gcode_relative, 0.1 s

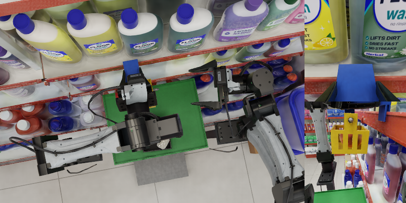R 140 -119 270, 7 100 1, 100 -7 0, 93. L 185 51 357, 95 3 -30, 4 -100 2, 40. Camera -4 23 1370, 11 -1 -99, -13 -99 0

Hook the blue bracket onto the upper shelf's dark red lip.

T1 G91 G1 X0.0 Y0.0 Z0.0 A0.0 B0.0 C0.0 S93.4
T2 G91 G1 X-0.2 Y3.1 Z-0.4 A0.1 B-0.2 C-0.1 S0.0
